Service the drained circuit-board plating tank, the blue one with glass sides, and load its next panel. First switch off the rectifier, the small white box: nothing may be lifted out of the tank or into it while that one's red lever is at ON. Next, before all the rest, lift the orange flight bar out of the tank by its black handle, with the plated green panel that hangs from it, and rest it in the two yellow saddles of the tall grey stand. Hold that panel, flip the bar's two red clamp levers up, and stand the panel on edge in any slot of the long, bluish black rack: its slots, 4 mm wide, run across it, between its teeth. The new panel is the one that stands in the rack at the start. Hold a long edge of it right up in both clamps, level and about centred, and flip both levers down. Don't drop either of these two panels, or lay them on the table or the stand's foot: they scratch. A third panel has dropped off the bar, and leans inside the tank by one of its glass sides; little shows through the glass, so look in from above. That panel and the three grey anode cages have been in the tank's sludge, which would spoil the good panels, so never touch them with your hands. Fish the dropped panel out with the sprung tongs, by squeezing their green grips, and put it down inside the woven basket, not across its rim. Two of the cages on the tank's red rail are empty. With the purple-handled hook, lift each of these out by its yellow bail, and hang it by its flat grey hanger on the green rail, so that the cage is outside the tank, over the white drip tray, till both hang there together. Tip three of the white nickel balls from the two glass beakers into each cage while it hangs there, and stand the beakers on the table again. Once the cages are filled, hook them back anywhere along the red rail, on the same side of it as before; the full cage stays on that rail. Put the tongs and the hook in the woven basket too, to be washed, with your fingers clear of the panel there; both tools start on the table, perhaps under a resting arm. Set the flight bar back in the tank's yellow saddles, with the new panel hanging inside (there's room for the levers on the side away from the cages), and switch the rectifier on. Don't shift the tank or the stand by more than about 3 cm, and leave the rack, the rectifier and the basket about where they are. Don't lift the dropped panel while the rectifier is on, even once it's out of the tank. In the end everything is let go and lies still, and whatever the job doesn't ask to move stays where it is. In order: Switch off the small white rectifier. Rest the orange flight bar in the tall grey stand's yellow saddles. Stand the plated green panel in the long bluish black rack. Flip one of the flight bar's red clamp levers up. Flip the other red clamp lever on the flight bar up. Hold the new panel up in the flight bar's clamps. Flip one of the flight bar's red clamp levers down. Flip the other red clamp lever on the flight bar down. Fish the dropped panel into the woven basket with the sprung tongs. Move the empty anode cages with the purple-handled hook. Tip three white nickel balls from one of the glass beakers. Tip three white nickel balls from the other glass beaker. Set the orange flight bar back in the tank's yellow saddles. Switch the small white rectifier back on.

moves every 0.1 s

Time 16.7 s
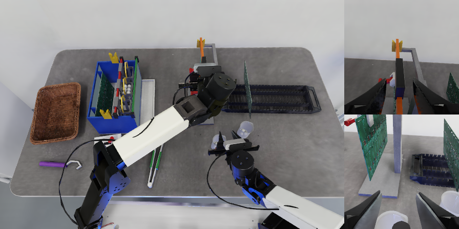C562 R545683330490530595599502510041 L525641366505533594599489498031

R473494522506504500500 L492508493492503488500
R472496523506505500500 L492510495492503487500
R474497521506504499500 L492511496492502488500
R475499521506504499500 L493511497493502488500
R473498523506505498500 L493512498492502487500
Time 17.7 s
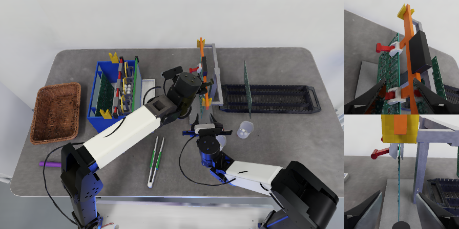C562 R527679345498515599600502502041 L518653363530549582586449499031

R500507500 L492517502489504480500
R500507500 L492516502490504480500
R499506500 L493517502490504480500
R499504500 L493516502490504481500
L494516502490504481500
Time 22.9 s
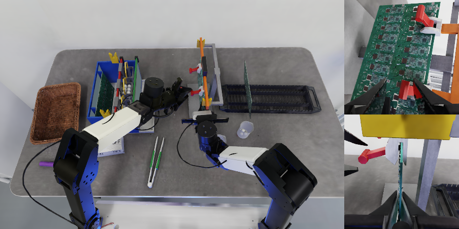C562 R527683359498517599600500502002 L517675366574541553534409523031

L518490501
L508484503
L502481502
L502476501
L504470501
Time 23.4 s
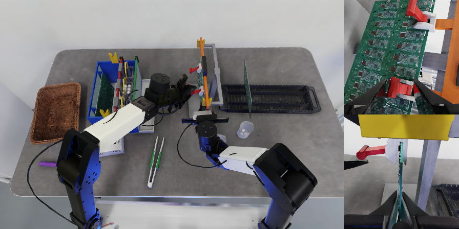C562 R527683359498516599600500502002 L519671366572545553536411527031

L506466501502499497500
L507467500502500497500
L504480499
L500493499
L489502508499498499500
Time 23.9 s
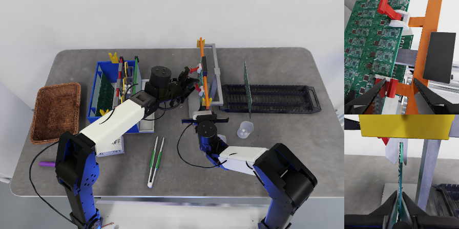C562 R527683359498517599600500502002 L521662366573542554534409524031

L478507517
L481506514
L488511519501496499500
L496514524502495498500
L494518532502493498500
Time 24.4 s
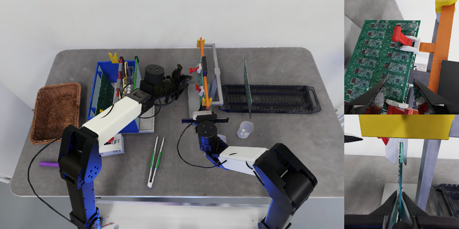C562 R527683359498517599600500502002 L515667374572541557532409525031

L493509524502494498500
L497505524502495498500
L501506530502494497500
L500510527501494498500
L508508523500496499500
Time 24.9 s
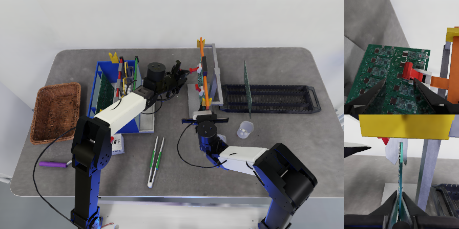C562 R527683359498517599600500502002 L514674388567538564528408526031

L517500523
L514491516
L509486505
L504478502
L503474501
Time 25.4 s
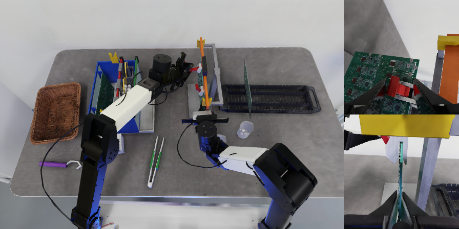C562 R527684359498517599600499502002 L518670394565539565528408527031

L505469501
L507468500
L505480499
R502499501 L502494499
R502498501 L489498492
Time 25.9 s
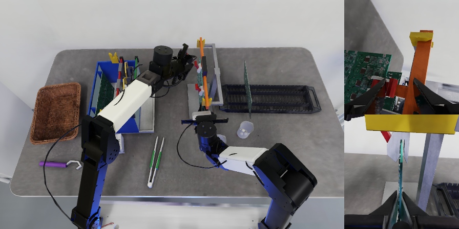C562 R526684359498517598600499503002 L520662393566538565528407526031

R502498501 L479494485
R501498501 L474487479
L473483477
L480486480
L482488478
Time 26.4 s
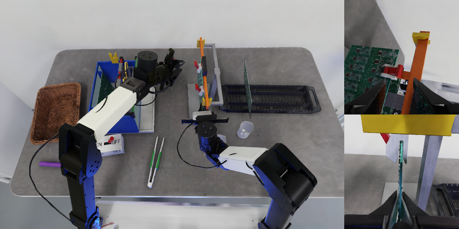C562 R526684359498517599600499502002 L508657384566538565527407527031

L479488475
L480487477
L479486477
L479489476
L481489478
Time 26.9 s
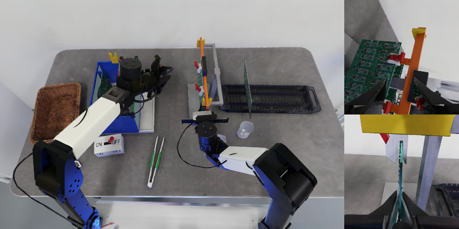C562 R527684359498517599600499502002 L498653374566538565527407526031

L488492486
L491495488
L490496487
L490494487
L491494490
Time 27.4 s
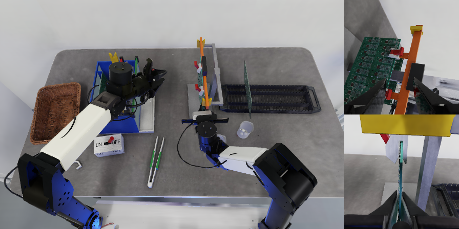C562 R527684359498517599600499502002 L493650367566537565526407526031

L493497491
L495498492
L495497493
L495496493
L494496493
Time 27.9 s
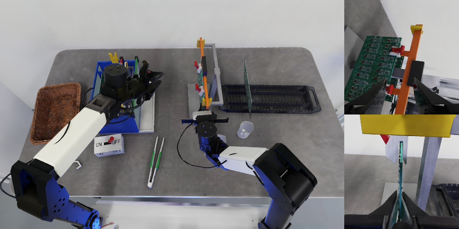C562 R527684359498517599600499502002 L490649364566537565526407526031

L496497494
L498498497
L499499498
L500499498
L500499498
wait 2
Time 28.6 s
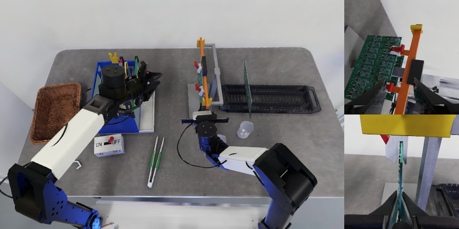C562 R527684359498517599600499502002 L489648363566537565527407526031

hold
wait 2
R500511500
R500522501
R493526495
R486522489
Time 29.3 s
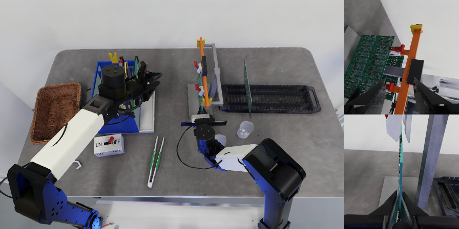C562 R525691358499517599600499502002 L489648363566537565527407526031

R476506481
R473496476
R477493478
R476485475500500501499
R473477470
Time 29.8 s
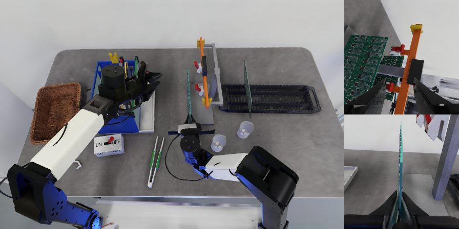C562 R512686348497515599600500503002 L489648363566537565527407526031

R476462472501499502499
R485454479501498503499
R497450487502499504499
R500450489502498504499
R503450491503498504499
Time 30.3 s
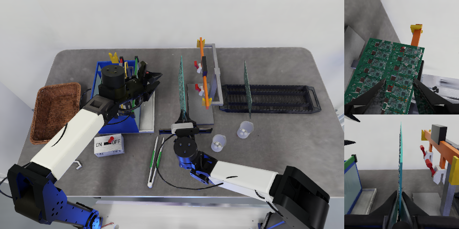C562 R507661340493509599599508506002 L489648363566537565527407526031

R506449493503498504499
R510449495503498504499
R512450497503497503499
R518453500504498502499
R522455501504498502499
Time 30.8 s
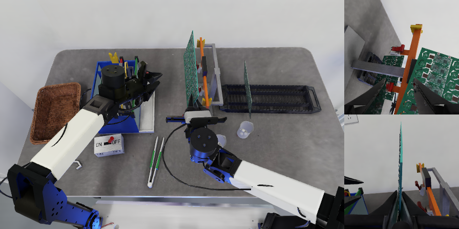C562 R515635339492500600598517508002 L489648363566537565527407526031

R531461504503498501499
R537467507503498501499
R537483509502499499499
R533496509
R530504509499499496499
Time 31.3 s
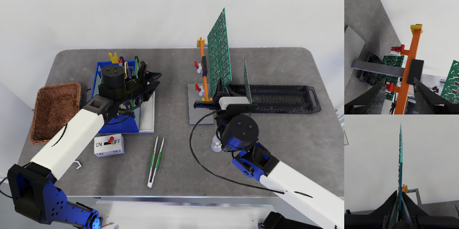C562 R534622342495494600598520507002 L489648363566537565527407526031

R529510510498499496499
R529514510498499496499
R529517510498498496499
R528518511497498496499
R526519511497499496499
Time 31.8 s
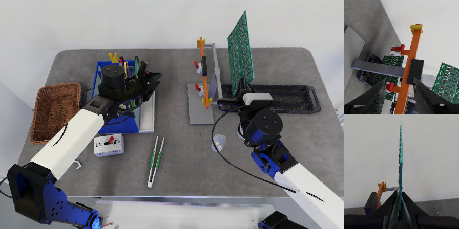C562 R551628347497497600599515503002 L489648363566537565527407526031

R526520510497499496499
R526522510497499497499
R525520510498499497499
R524520511498498497499
R524521511497498497499
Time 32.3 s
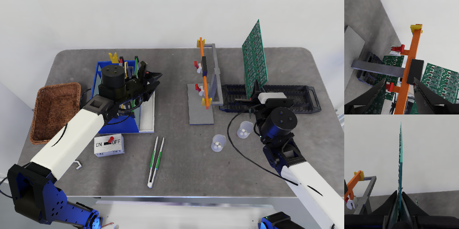C562 R564638352499502600599511501002 L489648363566537565527407526031

R524521510497499497499
R524521510497499497499
R525521510498499497499
R525521510498498497499
R524520510498498497499
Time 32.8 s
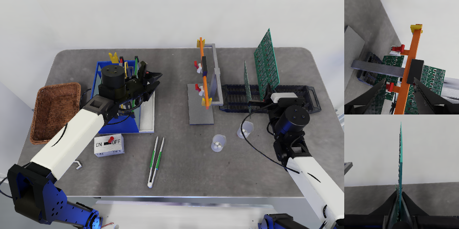C562 R579649357501508600600507498002 L489648363566537565527407526031

R523520509498498497499
R523522509497499497499
R523523509497499497499
R522524509498498498499
R521526508498498498499
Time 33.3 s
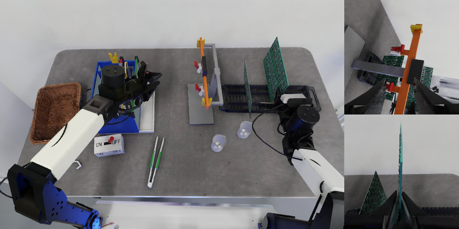C562 R593662362503514599600502496002 L489648363566537565527407526031

R519526507498498498499
R514529506
R510532504500498498499
R507531503
R503518502
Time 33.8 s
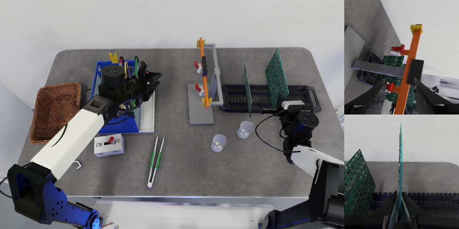C562 R601677364504518598600500496002 L489648363566537565527407526031

R499513501
R497514500
R497518499
R497515499
R497511500
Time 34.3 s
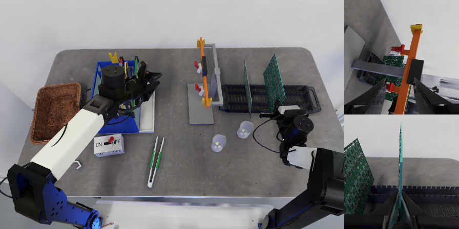C562 R601685364503516599600500497002 L489648363566537565527407526031

R497509500
R497508499
R497508499
R497508499
R497508499
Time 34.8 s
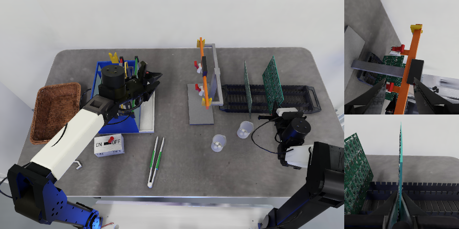C562 R601688365503516599600500497002 L489648363566537565527407526031

R497506499
R497503499
R497501498
R497502498
R497502499
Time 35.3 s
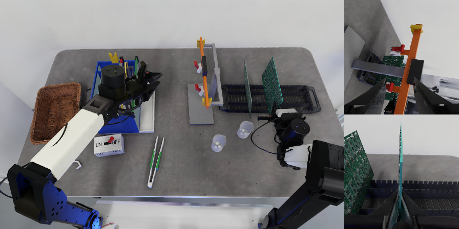C562 R601689364503516599600500497002 L489648363566537565527407526031

R498501499
hold
hold
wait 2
R500501500
R499502500
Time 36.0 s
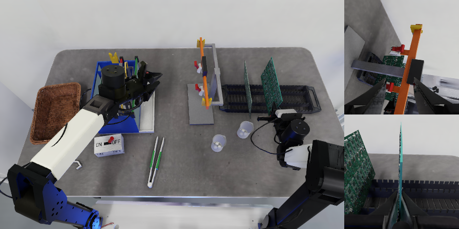C562 R600690364502516599600500498002 L489648363566537565527407526031

hold
hold
hold
hold
R500504500
R500507500
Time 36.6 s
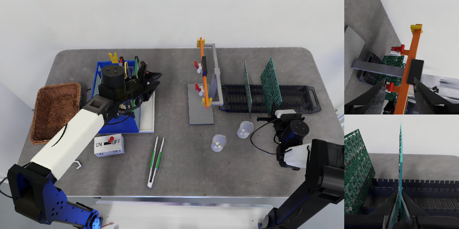C562 R600690364502516599600500498002 L489648363566537565527407526031

R500508500
R502505500500500503499
R504503500500500507499
R506503500500500509499
R506503501500500510499
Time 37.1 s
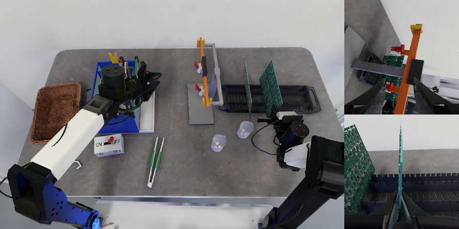C562 R601694364501517599600506498002 L489648363566537565527407526031

R504500501500500507499
R502499501500500504499
hold
hold
hold
R501500501500500500514
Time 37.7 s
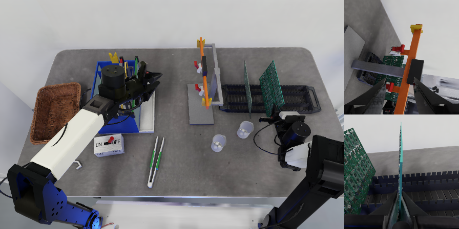C562 R602694364500516599599511498003 L489648363566537565527407526031

R500500500500500500513
R500501500500500500509
R500502499
R500502499
R500502499
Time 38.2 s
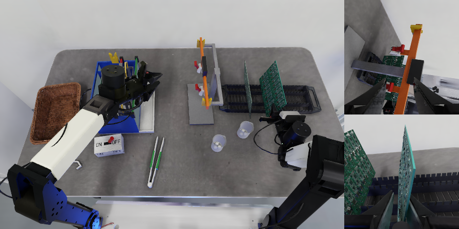C562 R602693364500516599599511498014 L489648363566537565527407526031

R500502499499500500513
R499502500499500500513
R500502500499500500507
hold
hold
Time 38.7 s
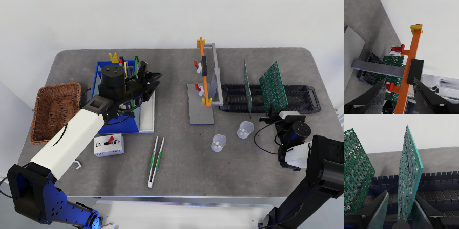C562 R602693364500516599599511498026 L489648363566537565527407526031

hold
R500500500500500500514
R500500500500500500514
R500499500500500500508
hold
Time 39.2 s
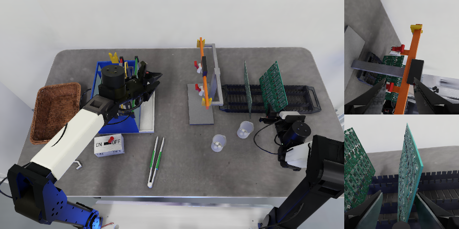C562 R602694364500517599599512498040 L489648363566537565527407526031

hold
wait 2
R500496488
R500493475
R501491469
R501490468
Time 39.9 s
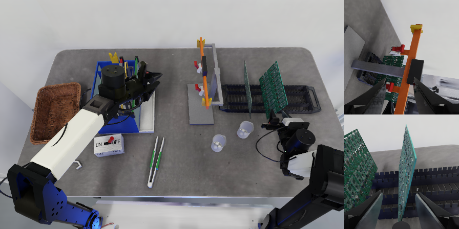C562 R602691355500517599599512497040 L489648363566537565527407526031

R487491474501500494500
R474493480500500489500
R475495487500500489500
R476498496500502488500
R473501502500502487500
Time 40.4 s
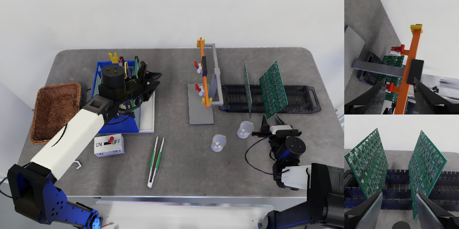C562 R592688348501516599600500499040 L489648363566537565527407526031

R473500503500501487500
R488499502501502492500
R491499503501502493500
R489499504501502493500
R487498504501501494500
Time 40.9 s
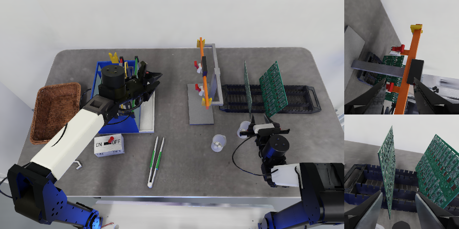C562 R582689350504517598599485499040 L489648363566537565527407526031

R491497504501501495500
R493497504501501495500
R493499503501501496500
R494500502501501496500
R494498503501501497500
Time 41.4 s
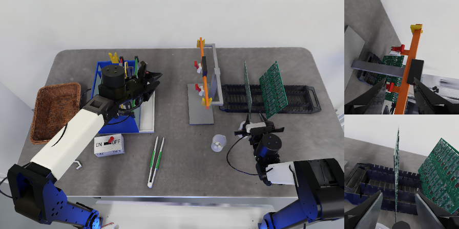C562 R578690351505517598598479499040 L489648363566537565527407526031

R494497503501501497500
R496498502
hold
hold
hold
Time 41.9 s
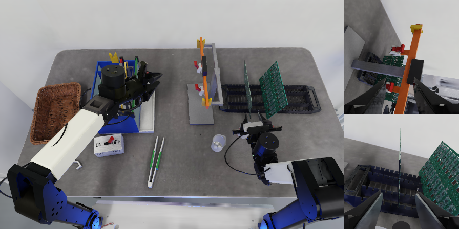C562 R576689352506516599597477498040 L489648363566537565527407526031

hold
R500502510
R501503519
R501502513
R501502511
